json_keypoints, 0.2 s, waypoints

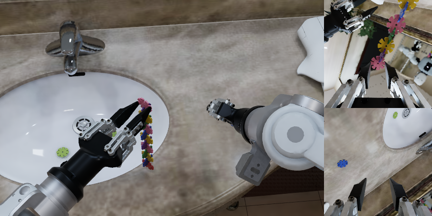R 558 -188 156, 62 22 -75, 31 81 50, 43. L 503 -30 279, 72 -70 0, 64 66 -39, 31. Camera 82 -33 963, 52 -4 -85, -8 -100 0
{"right": {"points": [483.0, -214.0, 246.2, 547.8, -213.3, 140.4, 567.6, -162.0, 171.8]}, "left": {"points": [417.2, 53.2, 278.7, 519.7, -13.4, 268.6, 487.0, -47.2, 288.4]}}

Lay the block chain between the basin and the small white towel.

{"right": {"points": [515.4, -230.9, 232.1, 561.5, -238.5, 116.9, 591.2, -188.3, 143.4]}, "left": {"points": [417.5, 52.8, 279.2, 515.6, -18.5, 271.9, 491.2, -43.5, 286.5]}}
